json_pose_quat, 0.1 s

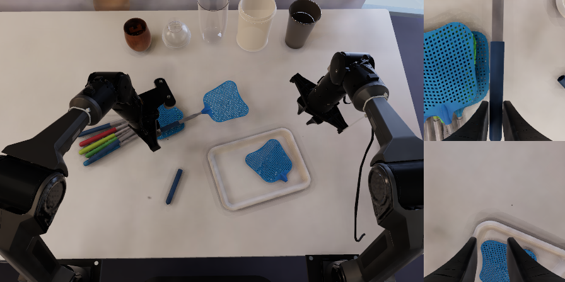R 372 -247 105, 5 11 -99, -78 -62 -11, 25. L 347 128 77, 2 -23 -97, -91 -41 8, 13. Camera 2 -7 858, 38 -1 -93, -1 -100 0
{"right": {"position": [0.372, -0.247, 0.105], "rotation": [0.059, -0.900, 0.431, -0.001], "gripper": 0.025}, "left": {"position": [0.347, 0.128, 0.077], "rotation": [0.091, 0.836, -0.536, 0.069], "gripper": 0.013}}

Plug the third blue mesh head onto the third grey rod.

{"right": {"position": [0.364, -0.306, 0.101], "rotation": [0.026, -0.939, 0.341, -0.032], "gripper": 0.026}, "left": {"position": [0.349, 0.209, 0.074], "rotation": [0.113, 0.834, -0.534, 0.075], "gripper": 0.000}}
